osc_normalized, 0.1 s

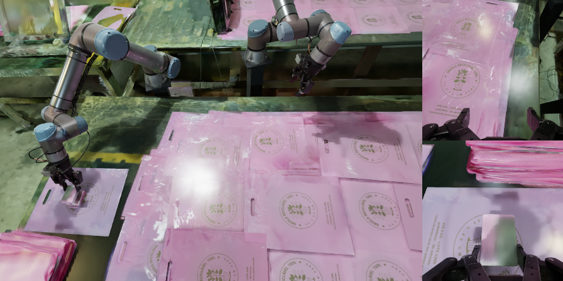R 689 -768 67, 41 -12 -91, -28 -96 0, 57. L 522 333 199, -5 -42 -91, -99 12 0, 87. Camera 1285 -136 1051, -57 3 -82, 21 97 -10

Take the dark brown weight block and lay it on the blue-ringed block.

[0.001, -0.001, -0.025, 0.000, 0.000, 0.000, 0.62, 0.000, 0.000, 0.000, 0.000, 0.000, 0.000, -0.99]
